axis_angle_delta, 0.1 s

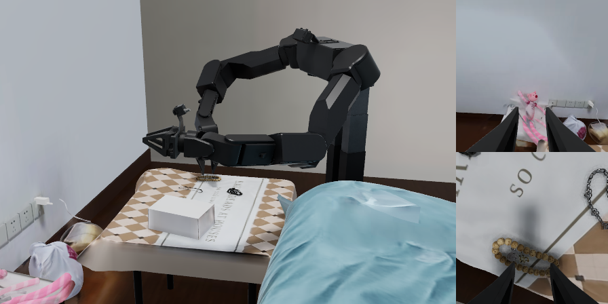R 397 -167 42, -1 -2 -100, 100 4 -1, 38. L 711 299 360, 87 -50 5, -50 -87 0, 30. Camera 977 1693 832, -32 -88 -34, -94 34 0

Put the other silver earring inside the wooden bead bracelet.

right position: 3.0 3.0 0.3; rotation: 0.09 -0.07 -0.99 6.4; gripper: 4.1
left position: 0.0 0.0 0.0; gripper: 3.0
